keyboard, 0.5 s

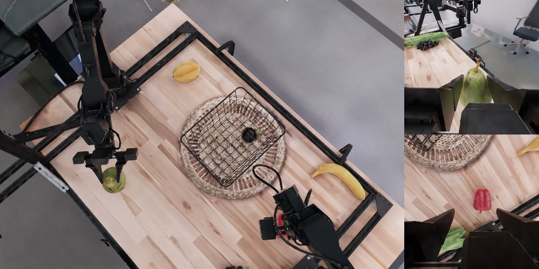R 238 1035 37, -3 100 8, 99 2 11, 79. L -281 1016 171, 5 56 -83, -100 -1 -7, 43. Camera 1179, -1 96 29, 100 1 0

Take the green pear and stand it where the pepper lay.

R> d14 f5 s3 k3 e2 l1 L> a70 f52 w1 k1 e10 x43
